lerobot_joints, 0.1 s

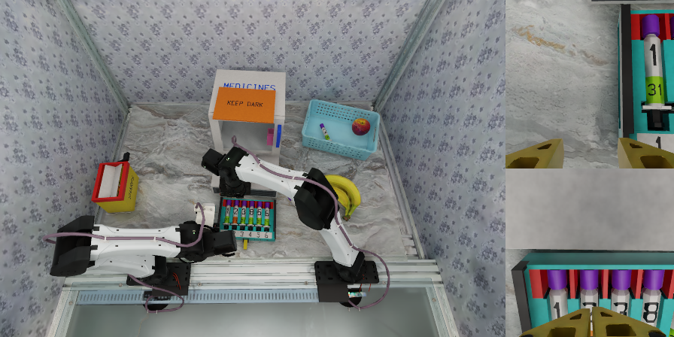R joints 57 125 108 -70 5 59, 251 55 93, 10 1 -99, -4 -100 -1, 0. L joints -82 67 36 -53 -38 -75, 133 148 93, 62 3 -78, -3 -100 -6, 29. Camera -161 -1 978, 50 0 -86, -1 -100 0
{"right_j1.pos": 56.9, "right_j2.pos": 124.9, "right_j3.pos": 108.3, "right_j4.pos": -69.6, "right_j5.pos": 4.6, "right_j6.pos": 59.2, "right_grip.pos": 0, "left_j1.pos": -81.7, "left_j2.pos": 66.5, "left_j3.pos": 35.5, "left_j4.pos": -52.6, "left_j5.pos": -38.2, "left_j6.pos": -74.7, "left_grip.pos": 31}

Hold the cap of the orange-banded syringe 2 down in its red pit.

{"right_j1.pos": 56.7, "right_j2.pos": 127.5, "right_j3.pos": 106.3, "right_j4.pos": -67.0, "right_j5.pos": 1.8, "right_j6.pos": 59.7, "right_grip.pos": 0, "left_j1.pos": -86.3, "left_j2.pos": 81.1, "left_j3.pos": 40.2, "left_j4.pos": -40.8, "left_j5.pos": -43.6, "left_j6.pos": -80.4, "left_grip.pos": 30}
